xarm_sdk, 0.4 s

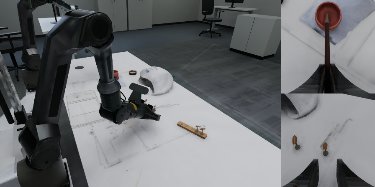R 375 -156 41, 80 38 -47, 43 -90 -1, 22. L 339 326 111, 17 -25 -95, -82 -57 0, 6. Camera 58 -661 458, 42 76 -50, 88 -48 0
right.set_servo_cartesian([374.8, -155.7, 41.3, -178.9, -61.9, 24.2])
right.set_gripper_position(194)
left.set_servo_cartesian([339.3, 326.3, 111.1, 179.8, -17.8, -55.3])
left.set_gripper_position(53)

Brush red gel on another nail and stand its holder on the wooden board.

right.set_servo_cartesian([376.5, -150.9, 45.4, -178.8, -63.0, 24.6])
right.set_gripper_position(203)
left.set_servo_cartesian([337.0, 325.3, 107.7, 179.9, -17.6, -55.5])
left.set_gripper_position(0)
